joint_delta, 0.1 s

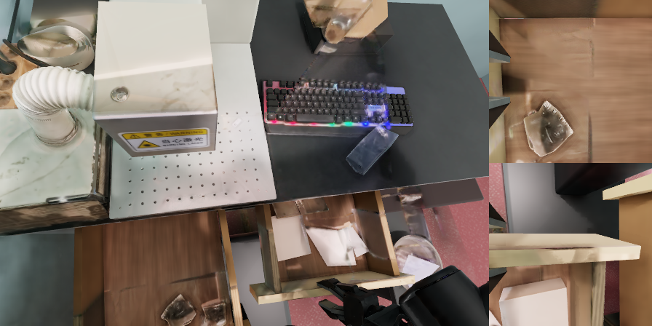R joints 120 -112 -19 -133 -16 30 -40, -27 -236 -100, 20 34 -92, 98 -6 19, 39. L joints 83 28 -11 -134 26 25 30, -77 206 -101, 22 0 -98, -1 -100 0, 36. Camera 157 28 497, 28 -17 -95, -14 -98 14

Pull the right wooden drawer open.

R521494500506501501486499 L500500500500500500500499
